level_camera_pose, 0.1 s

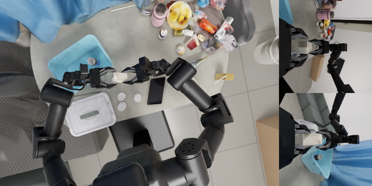R -62 834 5, -91 33 -24, -14 30 94, 43. L -109 815 4, 95 32 4, 14 -29 -95, 62. Camera 1054, 2 100 -9, 100 -2 0
R485709251409533476486530594043 L473704251595532504514471405062

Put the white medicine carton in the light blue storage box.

R485709251409533476486530594000 L474705251595531504514470406020
